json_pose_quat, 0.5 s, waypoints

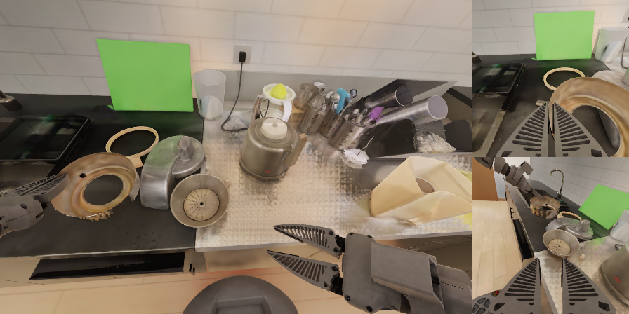R 314 -26 192, 45 72 -53, 88 -43 18, 40. L 512 501 145, 85 2 -52, 0 -100 -4, 8. Camera 230 94 563, 64 -11 -76, -8 -99 7
{"right": {"position": [0.314, -0.026, 0.192], "rotation": [0.188, -0.718, -0.499, -0.447], "gripper": 0.040}, "left": {"position": [0.512, 0.501, 0.145], "rotation": [0.019, -0.872, 0.009, -0.488], "gripper": 0.008}}

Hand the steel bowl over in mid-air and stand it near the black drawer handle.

{"right": {"position": [0.314, -0.027, 0.190], "rotation": [0.187, -0.720, -0.498, -0.445], "gripper": 0.042}, "left": {"position": [0.517, 0.542, 0.130], "rotation": [0.022, -0.872, 0.007, -0.489], "gripper": 0.000}}
